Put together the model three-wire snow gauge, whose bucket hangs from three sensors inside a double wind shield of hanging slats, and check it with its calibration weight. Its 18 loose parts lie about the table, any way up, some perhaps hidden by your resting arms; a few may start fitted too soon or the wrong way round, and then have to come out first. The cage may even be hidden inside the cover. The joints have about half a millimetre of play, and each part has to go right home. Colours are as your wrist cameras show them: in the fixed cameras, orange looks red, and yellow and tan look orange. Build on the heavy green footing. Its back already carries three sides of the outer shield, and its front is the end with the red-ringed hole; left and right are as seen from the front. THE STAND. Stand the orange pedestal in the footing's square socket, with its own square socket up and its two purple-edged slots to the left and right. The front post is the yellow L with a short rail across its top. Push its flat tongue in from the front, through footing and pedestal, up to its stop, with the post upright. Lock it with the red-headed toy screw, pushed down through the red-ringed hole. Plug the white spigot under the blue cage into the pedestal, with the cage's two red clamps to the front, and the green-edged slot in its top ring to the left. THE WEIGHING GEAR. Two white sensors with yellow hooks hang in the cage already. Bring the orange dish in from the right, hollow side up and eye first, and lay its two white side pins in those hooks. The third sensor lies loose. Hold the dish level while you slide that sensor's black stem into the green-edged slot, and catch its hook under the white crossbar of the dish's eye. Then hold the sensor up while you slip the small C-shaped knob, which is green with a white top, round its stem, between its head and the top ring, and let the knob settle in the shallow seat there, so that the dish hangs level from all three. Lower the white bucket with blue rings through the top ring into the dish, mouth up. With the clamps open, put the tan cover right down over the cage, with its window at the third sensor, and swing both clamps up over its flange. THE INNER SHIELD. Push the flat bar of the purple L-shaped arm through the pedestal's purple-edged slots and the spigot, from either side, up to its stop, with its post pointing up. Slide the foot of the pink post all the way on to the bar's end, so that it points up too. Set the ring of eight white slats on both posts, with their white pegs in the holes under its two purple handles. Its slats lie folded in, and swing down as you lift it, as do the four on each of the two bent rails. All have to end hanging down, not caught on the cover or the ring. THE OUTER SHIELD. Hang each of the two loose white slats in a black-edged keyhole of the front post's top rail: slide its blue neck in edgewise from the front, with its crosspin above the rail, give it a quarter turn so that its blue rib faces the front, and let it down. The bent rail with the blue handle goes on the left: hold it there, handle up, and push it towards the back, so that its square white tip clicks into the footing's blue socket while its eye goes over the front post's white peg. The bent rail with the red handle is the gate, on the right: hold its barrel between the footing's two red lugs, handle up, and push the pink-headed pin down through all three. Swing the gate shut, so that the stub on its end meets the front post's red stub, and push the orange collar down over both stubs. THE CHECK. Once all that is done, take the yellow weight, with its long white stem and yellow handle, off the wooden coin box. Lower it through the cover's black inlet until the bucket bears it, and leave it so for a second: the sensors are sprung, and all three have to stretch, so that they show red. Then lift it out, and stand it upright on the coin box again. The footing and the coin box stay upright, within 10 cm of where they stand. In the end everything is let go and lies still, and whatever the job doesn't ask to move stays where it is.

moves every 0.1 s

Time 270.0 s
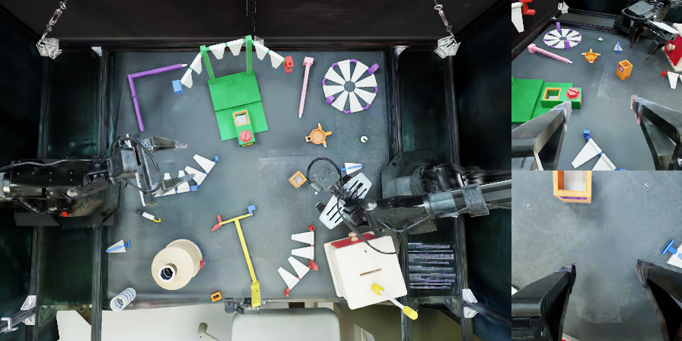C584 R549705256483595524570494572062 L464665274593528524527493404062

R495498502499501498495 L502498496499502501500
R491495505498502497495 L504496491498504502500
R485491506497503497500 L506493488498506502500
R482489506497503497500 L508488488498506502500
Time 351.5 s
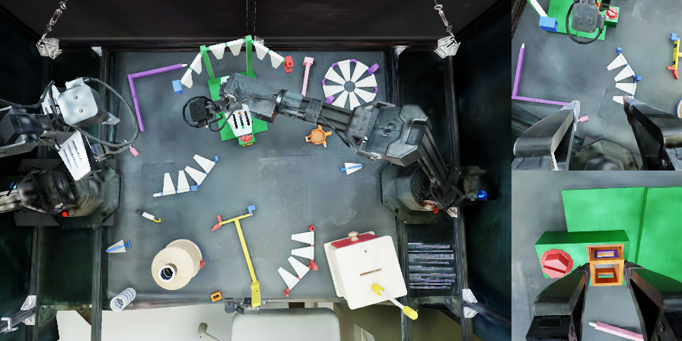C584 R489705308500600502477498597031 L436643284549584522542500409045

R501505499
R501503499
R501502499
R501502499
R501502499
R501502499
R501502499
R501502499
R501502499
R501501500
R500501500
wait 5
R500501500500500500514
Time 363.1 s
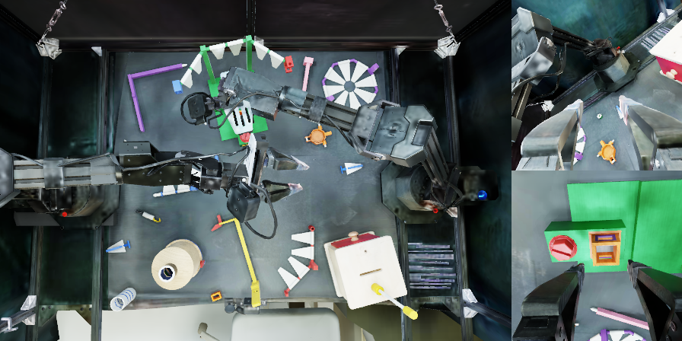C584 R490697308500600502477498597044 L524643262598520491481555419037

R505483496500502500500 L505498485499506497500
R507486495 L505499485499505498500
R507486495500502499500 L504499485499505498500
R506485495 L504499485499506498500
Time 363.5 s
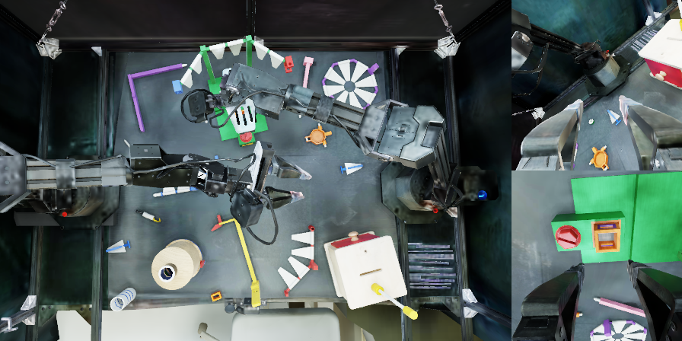C584 R491692307500600503479498598044 L525647258597520486477555420037

R506487494 L504498485499506498500
R508488494499502499500 L503497486498505498500
R509489493 L503498486498505498500
R510488493499502499500 L502498484498506498500
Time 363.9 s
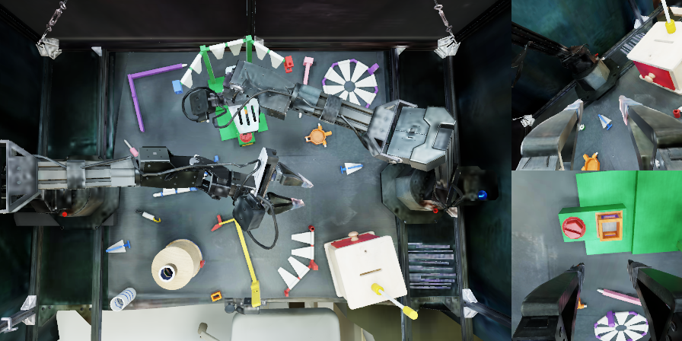C584 R494686306500600503481497598044 L527651254595521478470554421037

R510488492 L502498485498506498500
R510489492500502499500 L502498485498505498500
R510488492 L502499485498505498500
R510489492500502499500 L502499485498506498500
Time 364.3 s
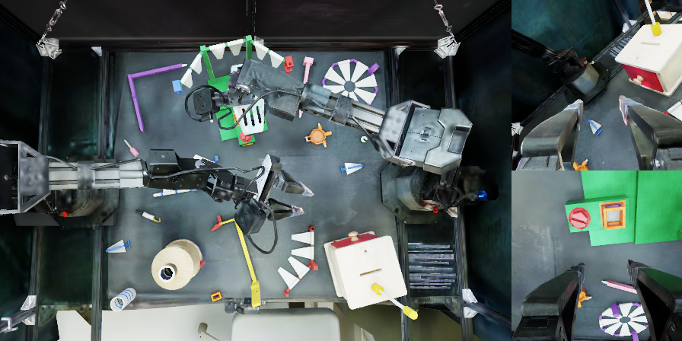C584 R496681304500600503484497599044 L527655249594521472465552422037

R509490493 L502498486498505498500
R507494493499504499495 L501498486498505499500
R506498493499505499495 L500498485498505499500
R505501492499505499500 L500498485498506499500
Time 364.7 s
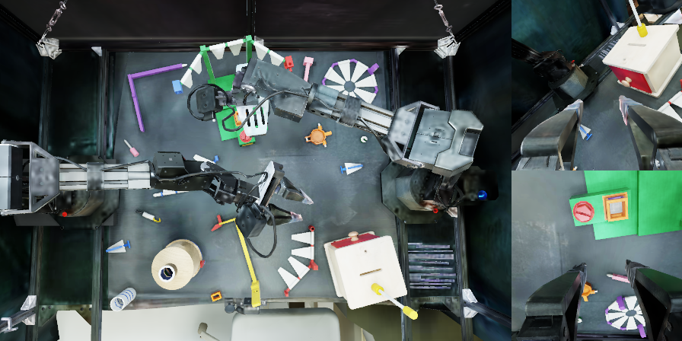C584 R498678302500600503488497599040 L527660245591523466459551424037

R504501492499505499500 L500499486498506499500
R504501492499505499500 L499499485498506499500
R504502492499505499500 L500498486498505498500
R504502493500505499500 L500498485498505499500
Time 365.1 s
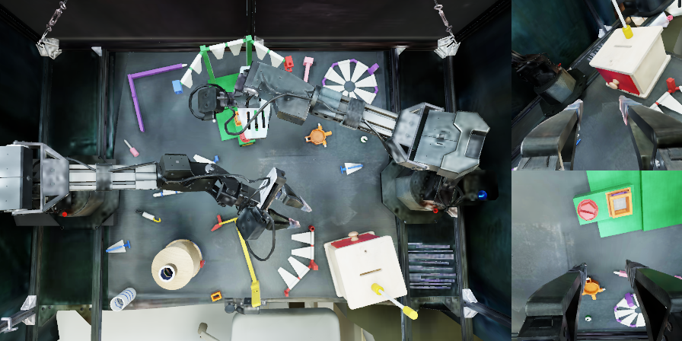C584 R499677301500600503495497600039 L527664241589524460454549426037

R503502493500505500500 L500497485498505499500
R501506494500505499500 L499498487497505499500
R498511495499505499500 L498498487497505499500
R497515495499505499500 L498499486497506499500
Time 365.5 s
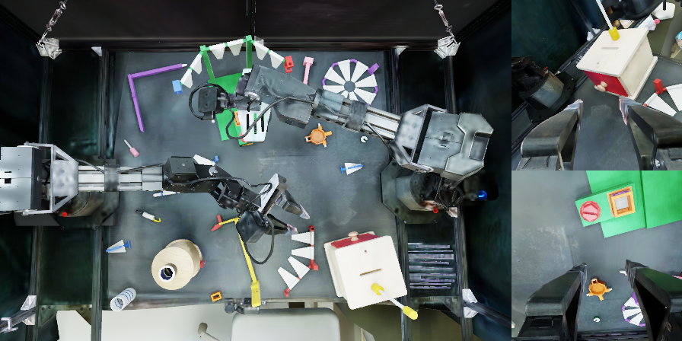C584 R499677299499600503502497600039 L527668237585524454448546428037

R496518496499505499500 L497500485497506500500
R496521495499506498500 L497499485498506500500
R495523495499506497500 L497499486498505499500
R496525495499505497500 L497499486497505499500
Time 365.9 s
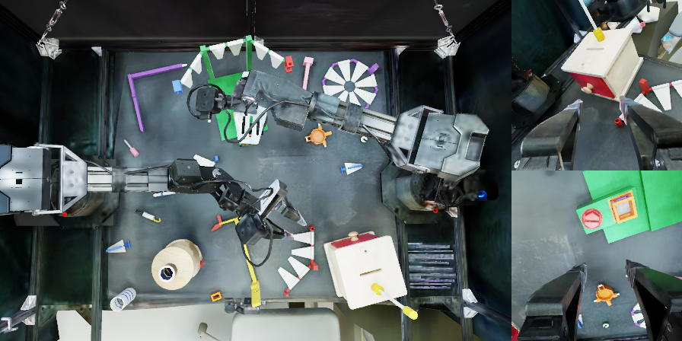C584 R497679298498600503509497600039 L525672233582525448442544431037

R497523496499504497500 L498498488497505499500
R497523496499505497500 L497498487498505500500
R497525496499505497500 L496499487498505500500
R496526496499505497500 L496498487497505500500
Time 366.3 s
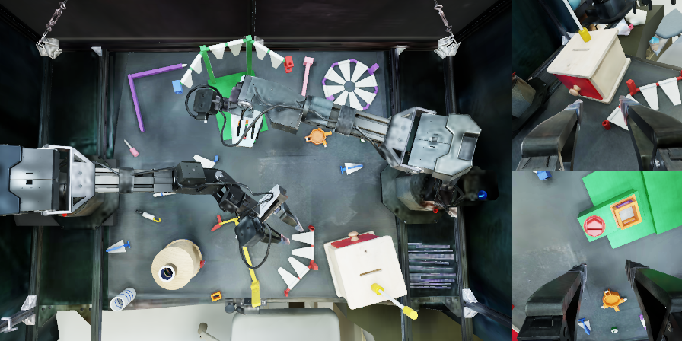C584 R495683298498600503515497599039 L524676230578526443437541434037

R496527496499506497500 L496498486497505500500
R496527495499506497500 L496500486497505500500
R496526495499506498500 L495500486497506500500
R496526495499506498500 L495499486497506500500
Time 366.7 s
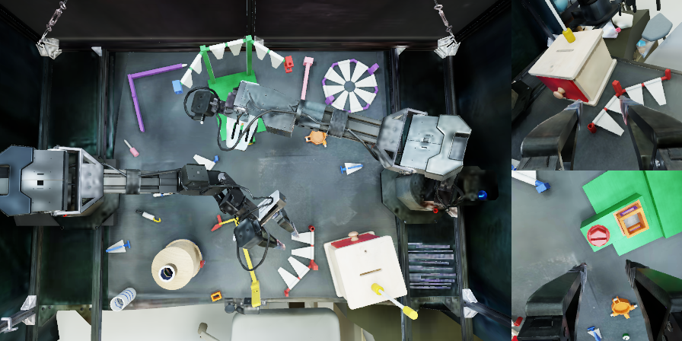C584 R492688297498600503523497597039 L522680226573527437432537437037

R498523496499504497500 L497496490498504500500
R500519496499502497500 L497496490498504500500
R502514497 L496497489497504500500
R502513498 L495498488497505500500
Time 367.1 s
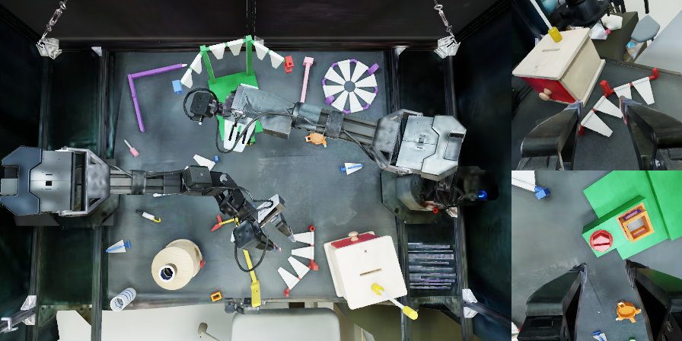C584 R492690296498600503526497597039 L520683223569528434428534439037

R502512498 L494499487497505501500
R503513498499500497500 L493499487497505501500
R502509498 L494499487497505501500
R501506499 L493499487497506501500
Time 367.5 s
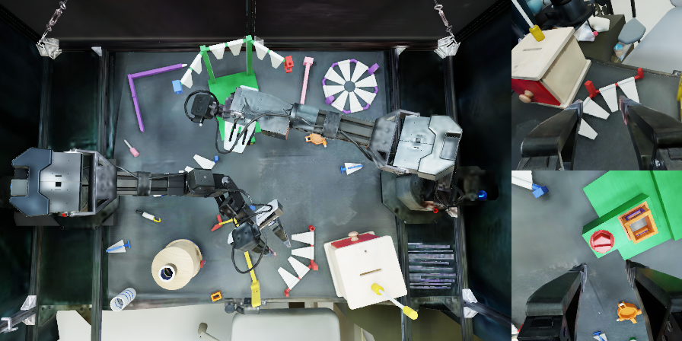C584 R492692296500600503526497597039 L517688219563529428423529443037

R501503499 L496495490498504500500
L496495491498504500500
L495496490497504500500
L493498489497505501500
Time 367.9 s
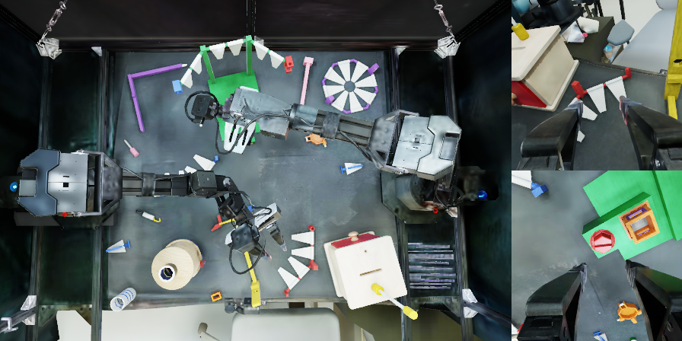C584 R492693296501600503526497597039 L515691216559529424419526447037

L493499489497505501500
L493500489497505501500
L492499488497505501500
L493497488497505501500
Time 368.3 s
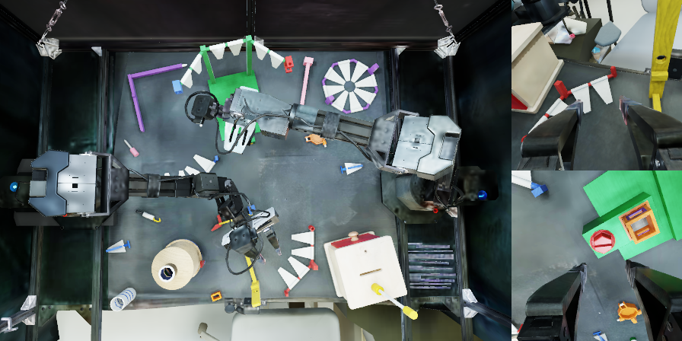C584 R492693296501600503526497597039 L512695213553529420415521451037

L493498490497505501500
L492498489497505501500
L491498490497505502500
L491499490497505502500
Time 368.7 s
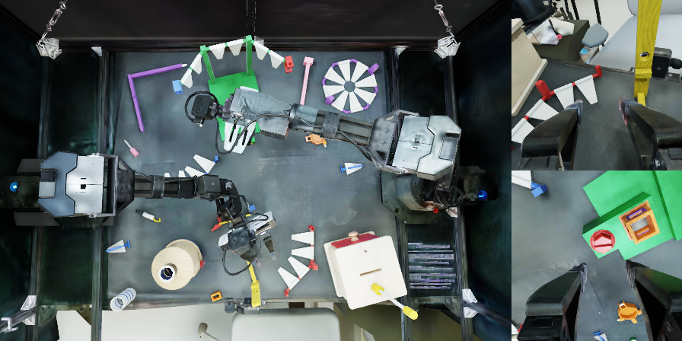C584 R492693296501600503526497597039 L508698210547529416412516456037

L492499490497505502500
L492498490497505501500
L493496491497504501500
L496494493498503500500
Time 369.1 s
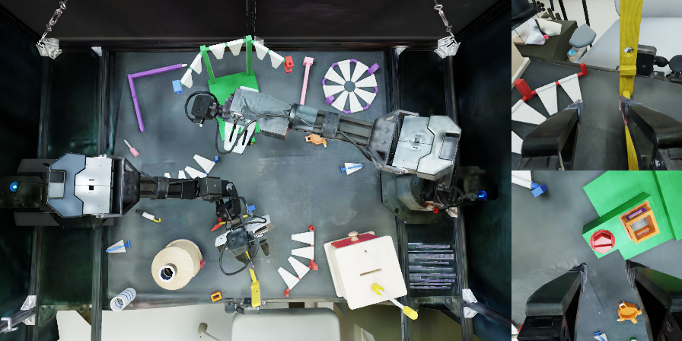C584 R492693296501600503526497597039 L505701208541529413409511460037

L497494494498503500500
L496494494498503500500
L496494494498502500500
L497493494498502500500
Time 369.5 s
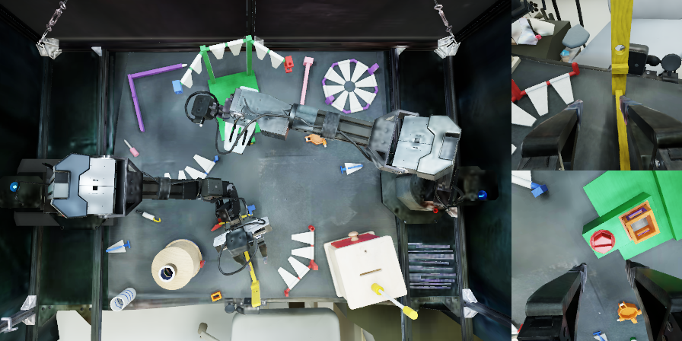C584 R492693296501600503526497597039 L503702207538528412407508463037

L496494494498502500500
L496494495498502500500
L496494495498502500500
L497494495498502500500
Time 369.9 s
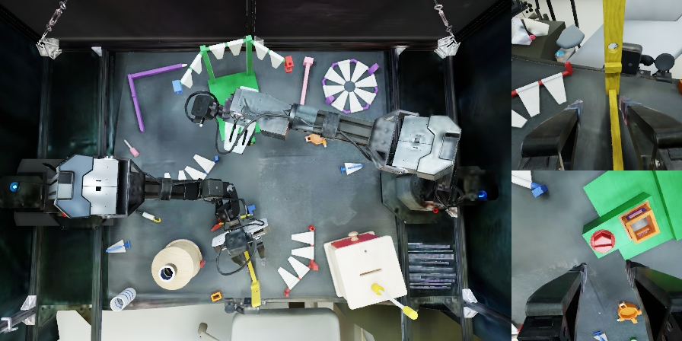C584 R492693296501600503526497597039 L501704206535528411406506465037

L497494495
L498493495499502500500
L498493496
L498493496499502500500
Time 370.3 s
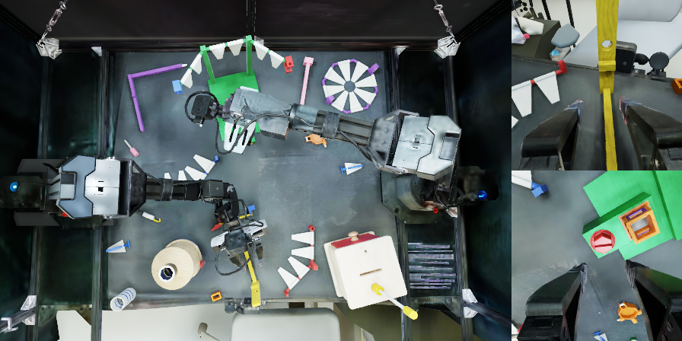C584 R492693296501600502526497597039 L500705205533528410406504467037

L498493496
L498493496498502499500
L498493495
L499493495498501499500
